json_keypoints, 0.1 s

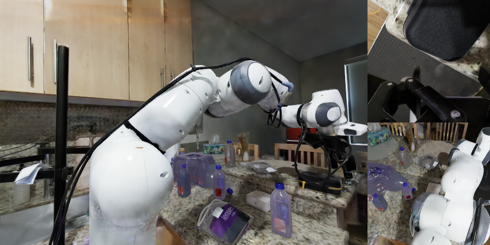R 800 -202 195, 25 -7 -97, 83 53 17, 79. Camera -80 -289 404, 61 79 3, 79 -61 -3
{"arm": {"points": [769.7, -193.0, 310.3, 758.9, -228.2, 185.9, 840.8, -175.7, 203.1]}}

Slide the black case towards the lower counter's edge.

{"arm": {"points": [780.9, -199.0, 272.7, 771.6, -232.8, 147.7, 853.8, -180.6, 166.8]}}
